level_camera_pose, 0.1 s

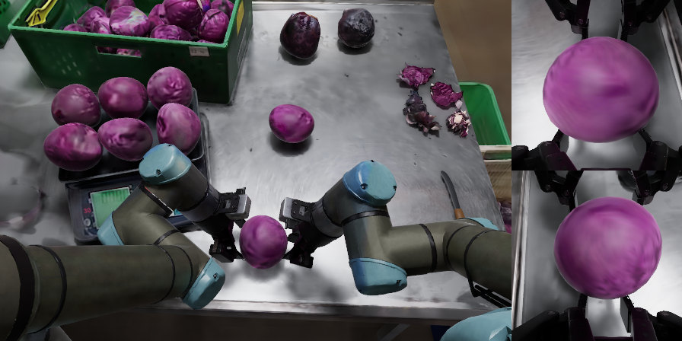R 51 816 341, -37 93 6, 16 0 99, 38. L -58 821 360, 38 92 -5, -14 0 -99, 71. Camera 859, -3 83 56, 100 3 0
R513704335463593506516500599038 L486705340538592495486500401071

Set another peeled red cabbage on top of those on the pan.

R512702336462592506516500599038 L486703340539592495486500401070
